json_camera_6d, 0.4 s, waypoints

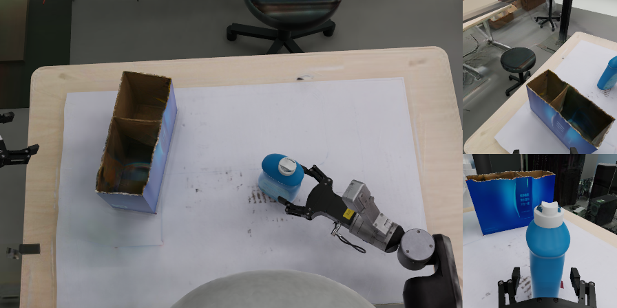R 126 64 1104, -81 -45 37, 55 -79 26, 69. L -362 -34 942, 59 -27 76, 65 72 -24, 69. Camera 1169, 0 -32 -95
{"right": {"position": [0.126, 0.064, 1.104], "rotation": [-0.181, -0.415, -0.892, 0.552, -0.793, 0.257], "gripper": 0.069}, "left": {"position": [-0.362, -0.034, 0.942], "rotation": [0.482, -0.633, -0.606, 0.645, 0.724, -0.243], "gripper": 0.069}}

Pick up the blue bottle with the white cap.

{"right": {"position": [0.111, 0.055, 1.109], "rotation": [-0.175, -0.421, -0.890, 0.545, -0.794, 0.269], "gripper": 0.016}, "left": {"position": [-0.362, -0.034, 0.942], "rotation": [0.483, -0.633, -0.605, 0.646, 0.724, -0.242], "gripper": 0.069}}
